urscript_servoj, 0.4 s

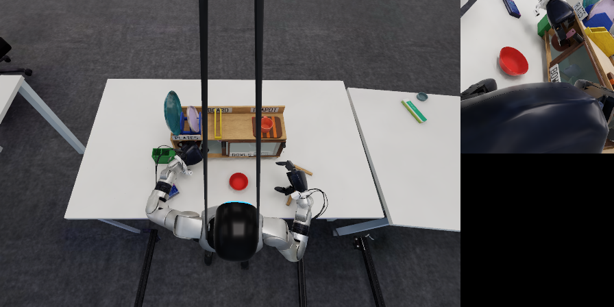R joints 25 -33 -22 -19 4 -18 22, 238 -179 147, 24 91 -34, 76 4 65, 94, tips -24 27 117, -28 136 118, -53 46 56. L joints -13 48 -25 9 93 -16 29, 379 189 82, 73 22 -65, 32 -95 4, 87, tips 17 34 123, 20 138 122, 51 52 62. Camera -139 14 1049, 46 0 -89, 4 -100 2
servoj([0.4428, -0.5826, -0.3772, -0.3294, 0.0629, -0.3166, 0.3813]) # right
rq_move(0) # right
set_thumb([-0.024, 0.027, 0.117]) # right
set_index([-0.028, 0.136, 0.118]) # right
set_middle([-0.053, 0.046, 0.056]) # right
servoj([-0.2304, 0.8410, -0.4368, 0.1614, 1.6252, -0.2816, 0.4994]) # left
rq_move(20) # left
set_thumb([0.017, 0.034, 0.123]) # left
set_index([0.020, 0.138, 0.122]) # left
set_middle([0.051, 0.052, 0.062]) # left

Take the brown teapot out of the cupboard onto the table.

servoj([-0.3164, 0.7735, -0.4795, 0.3724, 1.6870, -0.2751, 0.6114]) # left
rq_move(1) # left
set_thumb([0.017, 0.035, 0.123]) # left
